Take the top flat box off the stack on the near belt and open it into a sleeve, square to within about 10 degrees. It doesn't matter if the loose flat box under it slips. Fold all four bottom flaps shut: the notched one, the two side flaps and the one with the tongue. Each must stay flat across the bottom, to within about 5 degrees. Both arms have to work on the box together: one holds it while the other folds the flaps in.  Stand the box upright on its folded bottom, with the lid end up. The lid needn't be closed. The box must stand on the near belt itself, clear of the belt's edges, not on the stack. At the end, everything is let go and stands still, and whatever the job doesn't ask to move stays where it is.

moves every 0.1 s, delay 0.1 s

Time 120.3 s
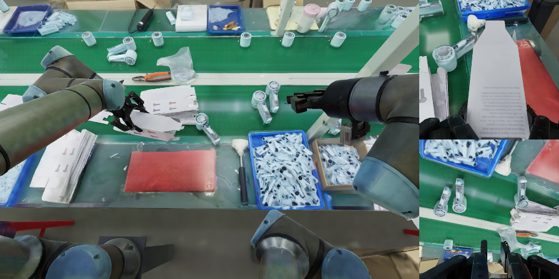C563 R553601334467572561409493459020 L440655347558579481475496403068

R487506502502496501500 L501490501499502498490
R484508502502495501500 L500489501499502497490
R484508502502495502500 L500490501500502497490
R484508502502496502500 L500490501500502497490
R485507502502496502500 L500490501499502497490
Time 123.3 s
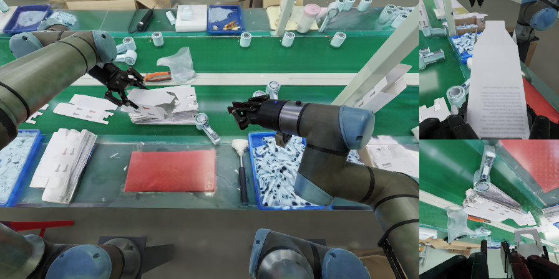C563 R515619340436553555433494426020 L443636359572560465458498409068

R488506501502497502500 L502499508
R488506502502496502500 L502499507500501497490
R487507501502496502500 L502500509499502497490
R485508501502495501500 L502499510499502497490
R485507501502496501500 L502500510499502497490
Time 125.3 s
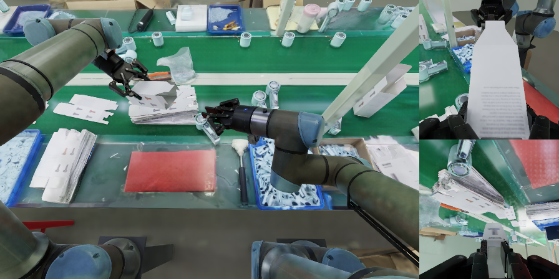C563 R495628342422543546449499414020 L445635368575552459452500412068

R496502501
R496501501
R496501501501499501500
R497501501
R497501500
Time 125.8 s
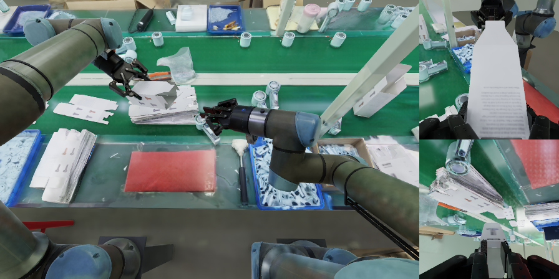C563 R493629343421542545450499413020 L445635368575552459452500412068

R497501500
R497502500500499500500
R497502501
R497501501
R497501501501499500500
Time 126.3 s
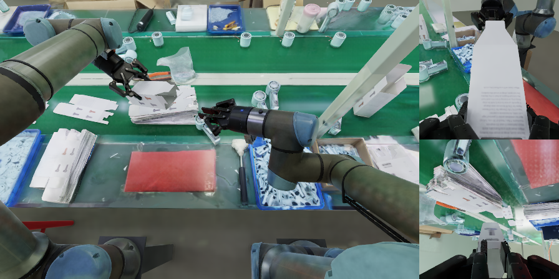C563 R492629343421542544451499413020 L445635368575552459452500412068

R498501500
R498501500
R497500500500499501500
R497501500
hold
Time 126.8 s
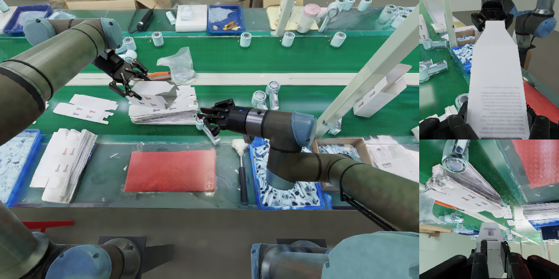C563 R491630343420541544452500412020 L445635368575552459452500412068

hold
hold
hold
R490503509
R464511525500500499500
R436521537
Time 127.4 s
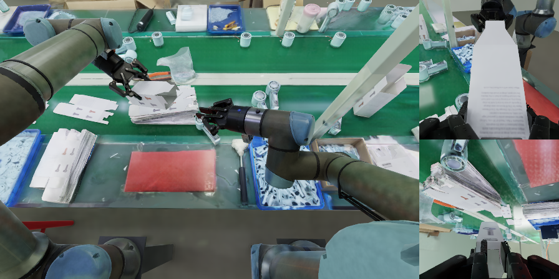C563 R488630345420541544452500412020 L445635368575552459452500412068

R435522531
R464514515
R490505503
hold
hold
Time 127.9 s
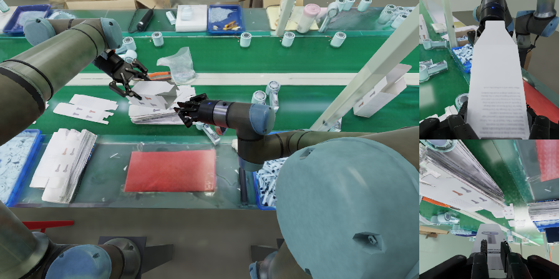C563 R470637354420541543452500412020 L445635368575552459452500412068

hold
R500500500
R499499500
R499499501
R498498501
R498497502
R498497501
R498497501
R498497501
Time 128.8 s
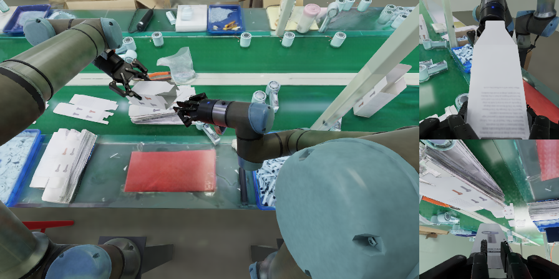C563 R470636354420542543452500412020 L445635368575552459452500412068

R497496502
R497496502
R498496501
R498496501
R498496501
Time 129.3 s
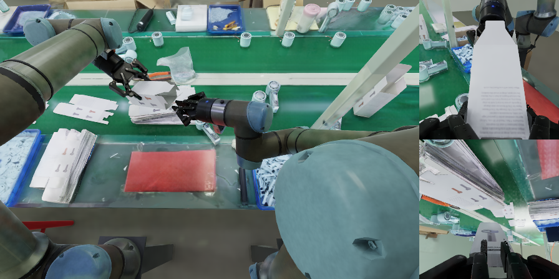C563 R469635355420542543452500412020 L445635368575552459452500412068

R497496502
R498496501
R498496501
R498497501
R498496502
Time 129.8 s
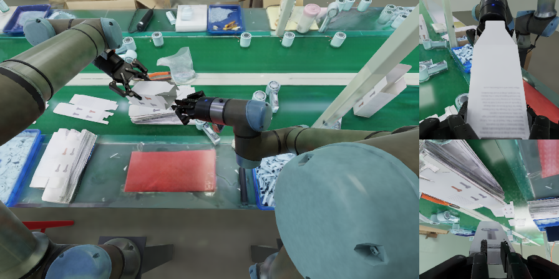C563 R468635355420542543452500412020 L445635368575552459452500412068

R498496502
R498497501
R497496501
R497496501
R498496502
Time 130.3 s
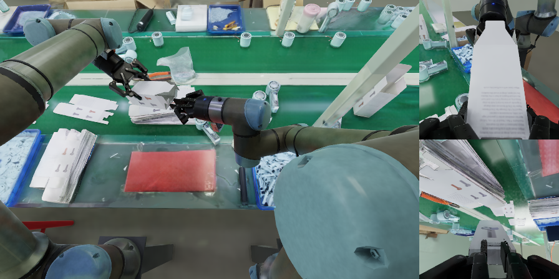C563 R467634356420542543452500412020 L445635368575552459452500412068

R498496501
R498496501
R498496501
R498496502
R498497501
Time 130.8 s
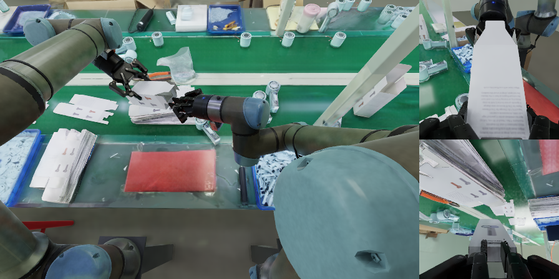C563 R466633356420542543452500412020 L445635368575552459452500412068

R498498501
R498499501
R498499501
R498499501
R498499501
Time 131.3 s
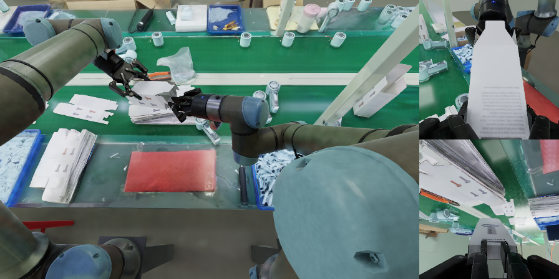C563 R466633356420541543452500412020 L445635368575552459452500412068

R498500502
R500500500
R500500500
R501499499
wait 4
R506498497
R511498495
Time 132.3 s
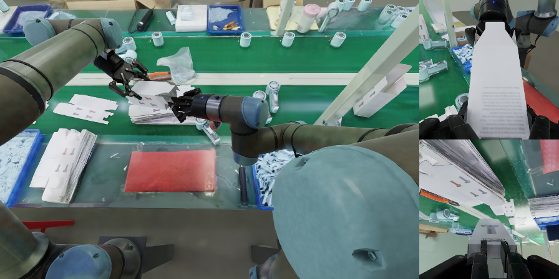C563 R466633356420541543452500412020 L445635368575552459452500412068

R512498494
R507499497500500501540
R502500499500500501540
R500500500500500500540
R500502500500500500540
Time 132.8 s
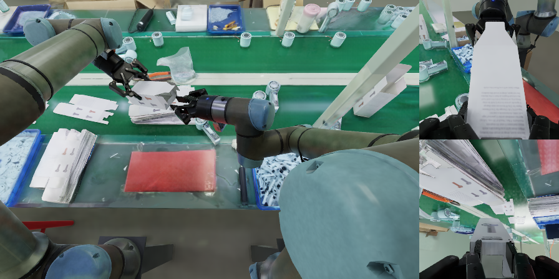C563 R469632355420541543452500412041 L445635368575552459452500412068

R500501500500500500540
R500500500500500500530
R500501500499500499518
R500500500500500500506
hold
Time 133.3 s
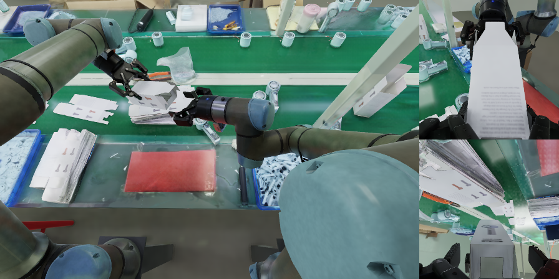C563 R469633355420541543452500412088 L445635368575552459452500412068

hold
hold
hold
hold
hold
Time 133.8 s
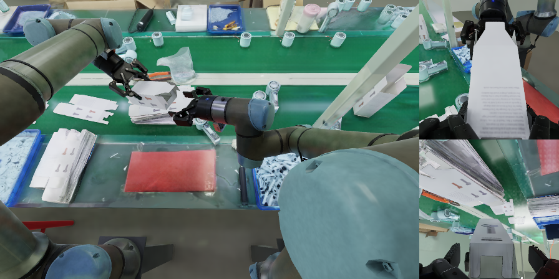C563 R469632355420541543452500412088 L445635368575552459452500412068

hold
R494492504
R487484507
R482477510
R482475509
R488483506500500500460
R494491502500500500460
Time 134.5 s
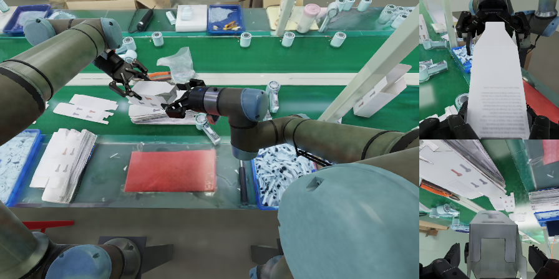C563 R463625358420541543452500412087 L445635368575552459452500412068

R499499499500500500460
R499498499501500500460
R499498499501500500460
R500499499500500500460
R500500500500500500471
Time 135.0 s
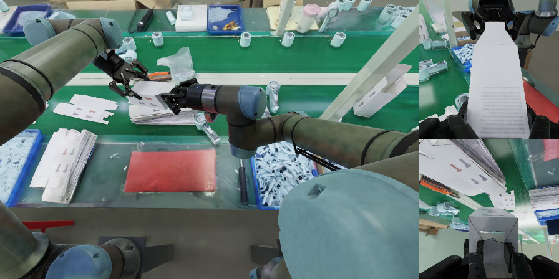C563 R462624358420541544452500412022 L445635368575552459452500412068

R500500500500500500486
hold
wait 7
R505498497
R510495495
R512493493
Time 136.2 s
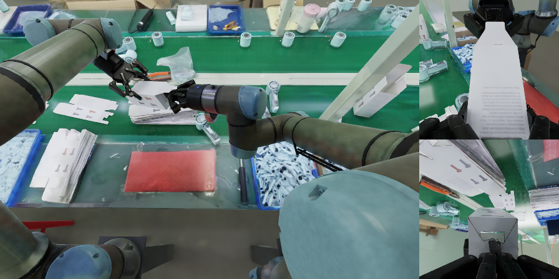C563 R463624358420541544452500412000 L445635368575552459452500412068

R512492494
R512493493
R512493494
R512492493
R513492493
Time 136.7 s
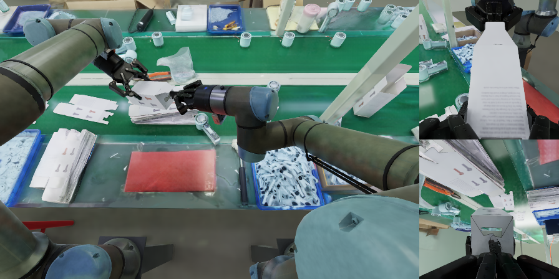C563 R469621355420541544452500412000 L445635368575552459452500412068

R512492493
R511489494
R510485494
R505481497
R499479501
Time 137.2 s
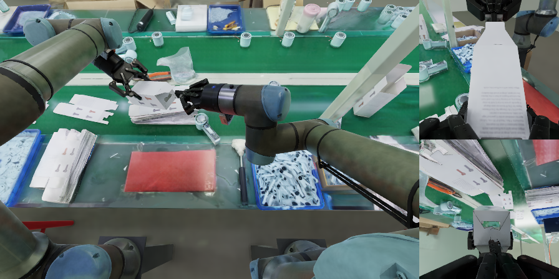C563 R474617352420541544452500412000 L445635368575552459452500412068

R493478505
R491478505
R488487506
R486493506
R487499506
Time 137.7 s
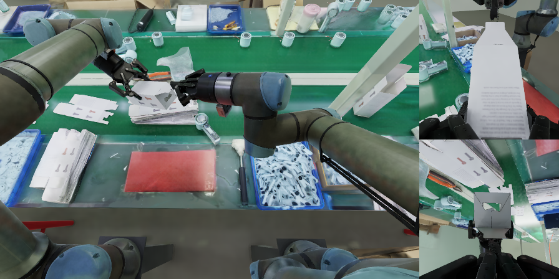C563 R470610354420541544452500412000 L445635368575552459452500412068

R489503506
R490507506
R490508505
R492509504
R494511503
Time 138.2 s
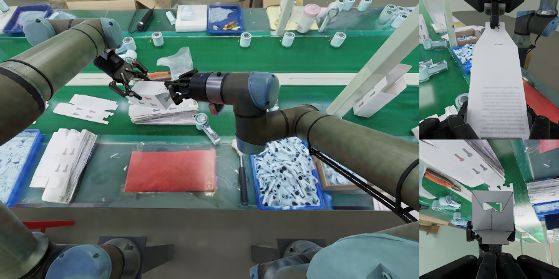C563 R466612357420541544452500412000 L445635368575552459452500412068

R495512503
R495513502
R496514502
R497514501
R497514501
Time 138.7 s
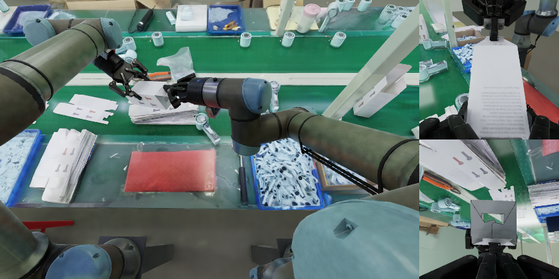C563 R464618358420541544452500412000 L445635368575552459452500412068

R496515501
R496514501
R498510500
R499506499
R500502499
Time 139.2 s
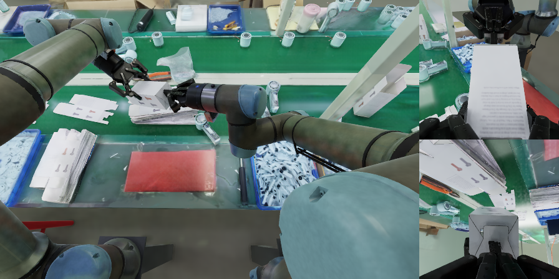C563 R462624358420541544452500412000 L445635368575552459452500412068

R500501500
R509479497
R518457493
R526439491
R526440491
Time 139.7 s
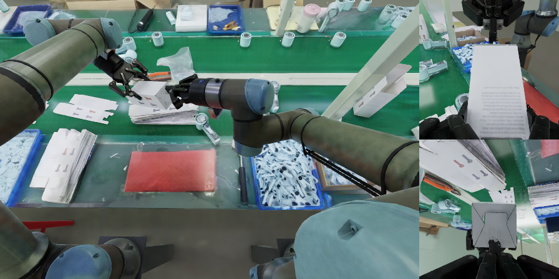C563 R466615357420541544452500412000 L445635368575552459452500412068

R526440492
R525439491
R525439491
R525439491
R526439492
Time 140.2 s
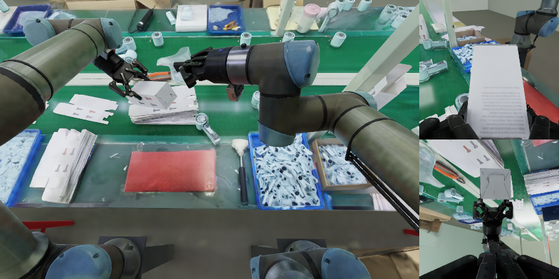C563 R478589353420541543452500412000 L445635368575552459452500412068

R526439491
R526439491
R525439491
R516461494
R507482497
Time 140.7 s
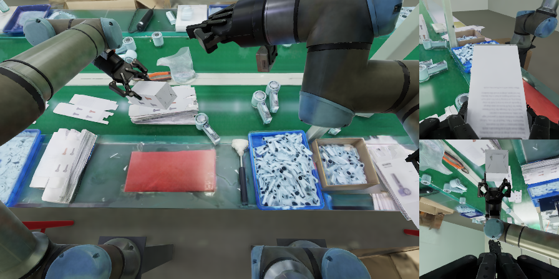C563 R489563349420541544452500412000 L445635368575552459452500412068

hold
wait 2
L506500501504502502490
L512501503509504504490
L516501504512505505490
L510500502508503503490
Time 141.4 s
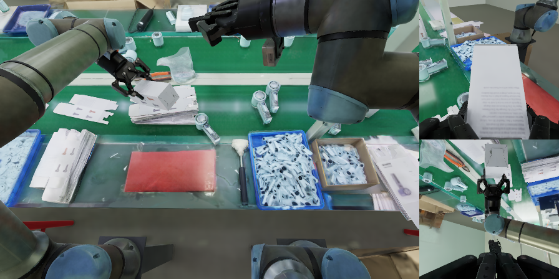C563 R490561349420541544452500412000 L447635368572557461450504414068

L510499502508503504490
L512500503509504505490
L516500504512505506490
L510500502508503504490
L510499502508503504490
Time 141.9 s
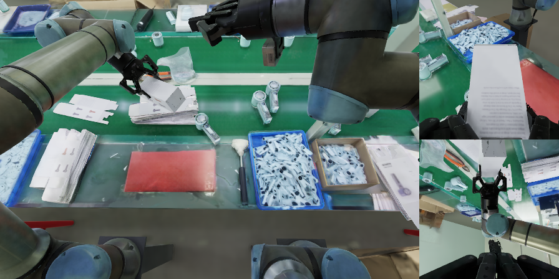C563 R490561349420541544452500412000 L453636370566567466444513418068

L512500503509504504490
L516500504512506505490
L510500502508504504490
L510499502508503504490
L512500503509503504490
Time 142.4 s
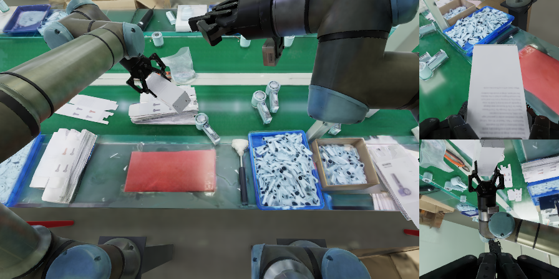C563 R490561349420541544452500412000 L458636371559575471438520424068

L516500504512505505490
L511500502508503504490
L510499502508503504490
L512500503509504504490
L516500504512506506490
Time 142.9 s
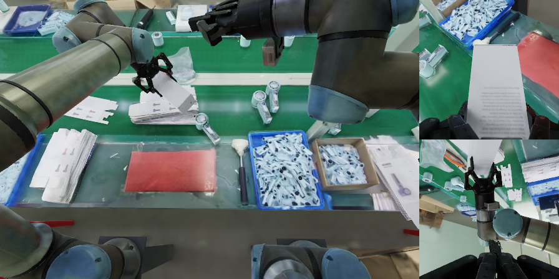C563 R490561349420541544452500412000 L463637373553583480433526431068

L510500503508504504490
L510499502508503504490
L511500503509503504490
L516500504512505506490
L510499503508503504490
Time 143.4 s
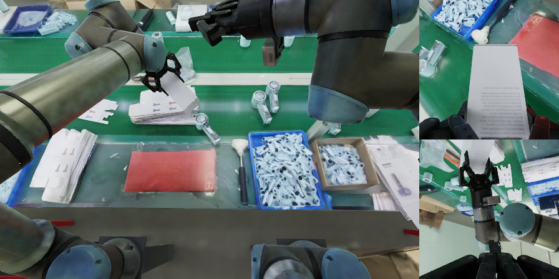C563 R490561349420541544452500412000 L469637374545589489426530440068

L511499503508503504490
L512499503509504504490
L516500504512505505490
L510499502508504503490
L510500502508503504490
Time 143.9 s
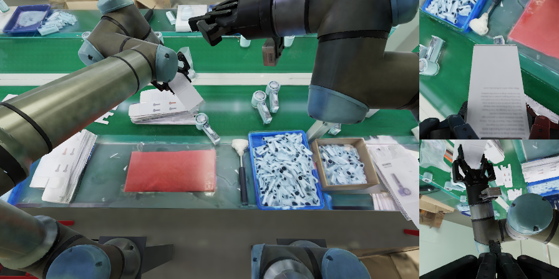C563 R490560349420541544452500412000 L474637376538592500420533449068

L512499503509504504490
L516499504512505506490
L510499503508504503490
L510499503508503504490
L512500504509504504490
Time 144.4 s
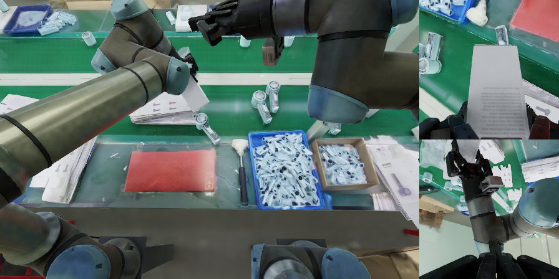C563 R490560349420541544452500412000 L479637377532594511415534459068

L516500504512505506490
L510499503508504504490
L510499502508503504490
L512499503509504504490
L517499504513505505490
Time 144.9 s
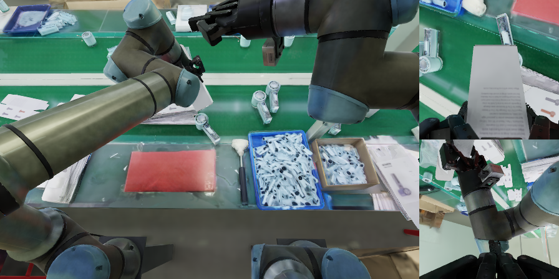C563 R490560349420541544452500412000 L485638379527594522411533469068

L510499503508504503490
L510499503508503504490
L511499503509504504490
L517500504512505506490
L510499503508504504490
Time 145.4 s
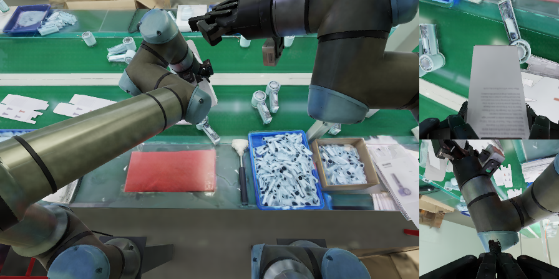C563 R490560349420541544452500412000 L490638381522591535407530480068

L511499503508503504490
L511501503509504504490
L516502504512505505490
L510502503508503504490
L511503503508503504490
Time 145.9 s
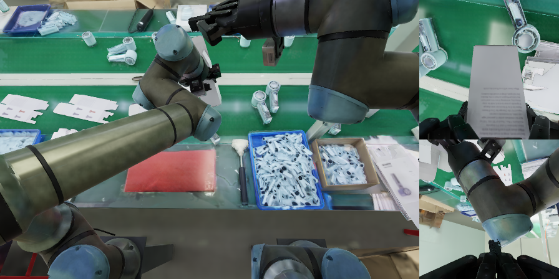C563 R490560349420541544452500412000 L496638382519586547404526490068

L512503503509504505490
L516504504512506506490
L510503503508503504490
L510504503507503504490
L511504503508504504490
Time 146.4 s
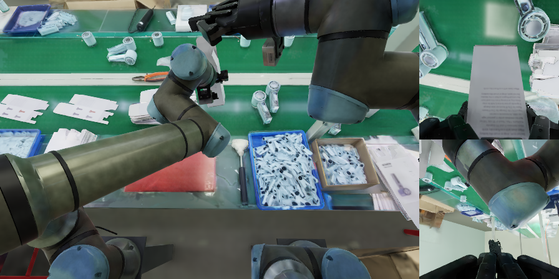C563 R490560349420541544452500412000 L501639384516580558402520499068

L515506504512506506490
L509504502508503504490
L509505502508503504490
L510506503509504504490
L514509504512506506490
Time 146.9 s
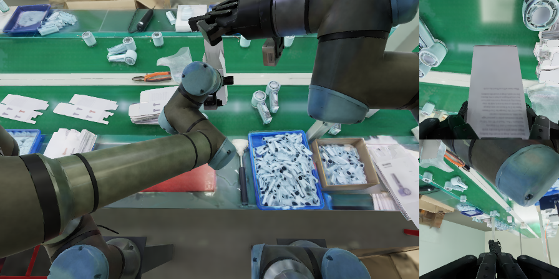C563 R490560349420541544452500412000 L506641385514572568401513507068

L509506503508503504490
L509506502507503504490
L509507503509503504490
L513511503512505506490
L508508502508503504490
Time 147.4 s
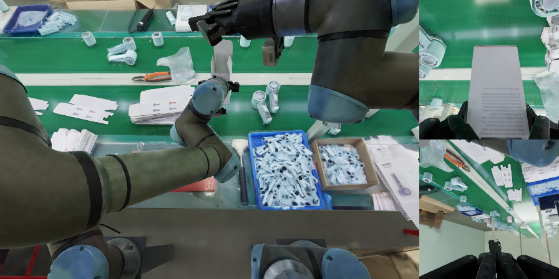C563 R490560349420541544452500412000 L511644387514562577401504515068

L507508501504502502490
L506508502
L509511502501501501490
L508509502
L507508502
